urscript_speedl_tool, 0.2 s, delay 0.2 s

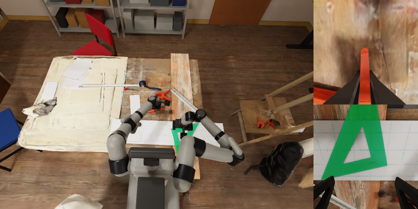R 185 1153 496, 0 100 -1, -100 0 5, 89. L 24 1290 737, 17 98 -1, -8 1 -100, 13. Camera 1304, 1 86 52, 100 -1 0

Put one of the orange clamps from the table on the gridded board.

speedl(in_tool([0.000, 0.000, 0.000, 0.00, 0.00, 0.00]), a=5) # right
rq_move(3) # right
speedl(in_tool([0.010, -0.007, -0.007, 0.02, 0.00, 0.01]), a=5) # left
rq_move(255) # left
